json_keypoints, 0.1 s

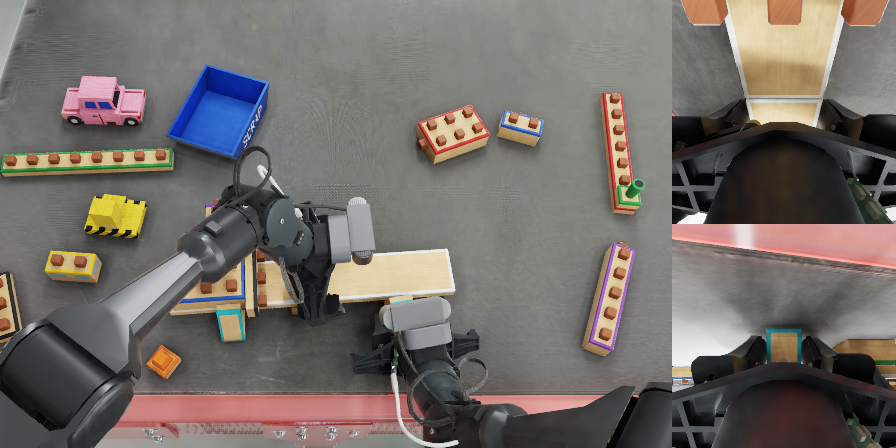R 275 -128 16, 77 15 -62, -17 98 3, 31. L 329 -37 38, 3 -39 -92, 100 5 1, 63. Camera -6 -4 840, 46 -5 -88, -4 -100 3
{"right": {"points": [181.7, -146.6, 89.7, 279.0, -153.4, 15.2, 270.1, -103.1, 16.5]}, "left": {"points": [325.2, 9.9, 148.4, 370.8, -34.6, 38.5, 287.6, -39.0, 37.4]}}

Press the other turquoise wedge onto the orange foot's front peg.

{"right": {"points": [179.8, -136.1, 86.5, 277.3, -127.2, 16.4, 273.6, -107.5, 16.6]}, "left": {"points": [320.9, 5.1, 143.8, 342.7, -41.6, 33.4, 300.5, -43.5, 33.9]}}
